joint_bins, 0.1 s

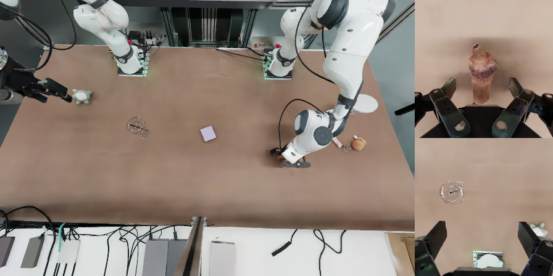R joints 4 -2 -3 -95 2 92 1, 544 -499 441, -4 4 -100, 2 -100 -4, 85. L joints 0 35 -8 -107 3 141 -8, 631 443 31, 0 -2 -100, -2 -100 2, 85. Camera 840 25 933, -32 0 -95, -2 100 1

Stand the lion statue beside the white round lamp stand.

128 128 128 128 128 128 128 255 128 128 128 128 128 128 128 255
